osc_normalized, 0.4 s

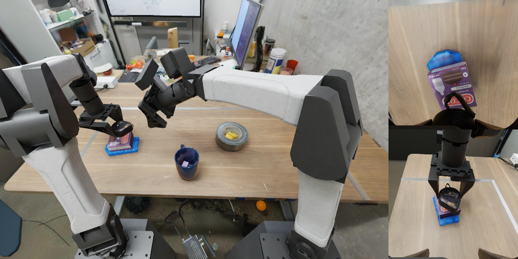R 333 171 186, 16 82 -54, 99 -12 11, 74. L 347 328 113, -3 -5 -100, 100 -10 -3, 60. Camera -61 26 545, 69 2 -73, 2 -100 -1

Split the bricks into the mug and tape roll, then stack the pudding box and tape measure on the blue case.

[-0.001, -0.003, 0.006, 0.000, 0.000, 0.000, -0.98, 0.006, 0.131, -0.090, 0.000, 0.000, 0.000, 0.47]
